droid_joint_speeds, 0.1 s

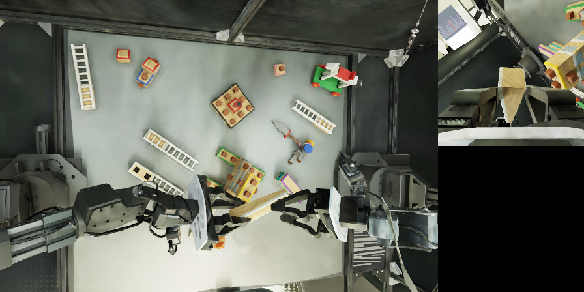R joints -2 -13 18 4 47 122, 0 -39 268, -5 63 -77, 59 64 49, 49. L joints 6 -10 50 43 -32 97, -14 22 219, -24 -94 -23, 63 3 -77, 29. Camera 144 198 711, -3 -24 -97, 1 -97 24

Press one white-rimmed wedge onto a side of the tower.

[0.00, 0.16, 0.00, -0.04, -0.16, 0.01, 0.08, 0.00, 0.00, 0.00, 0.00, 0.00, 0.00, 1.00]
